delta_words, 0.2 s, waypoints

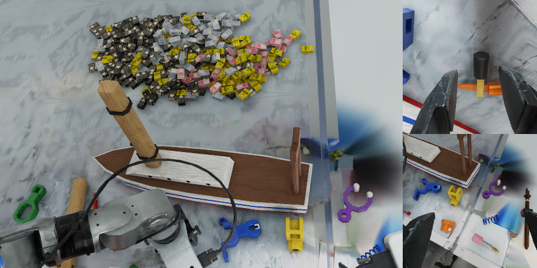R 101 507 151, -22 58 78, 97 4 24, 82. L -185 699 245, 0 100 2, -90 1 -44, 35. Camera 717, -17 81 56, 98 21 0

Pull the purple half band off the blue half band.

R right 0 L left 1 down 14 near 1 tipaway 0 open 1
